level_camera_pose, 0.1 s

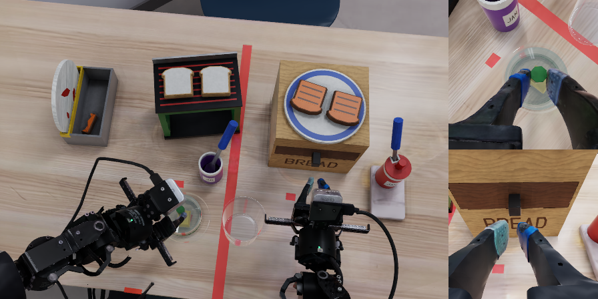R 157 789 231, 10 30 95, 99 -2 -10, 8. L -80 837 190, 58 72 38, 54 1 -84, 15. Camera 899, 0 94 34, 100 0 0
R539697308510530595599498490008 L480709298558572538554501416015

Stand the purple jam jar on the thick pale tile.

R530693307501542591600497500043 L480710297558573538554501416032
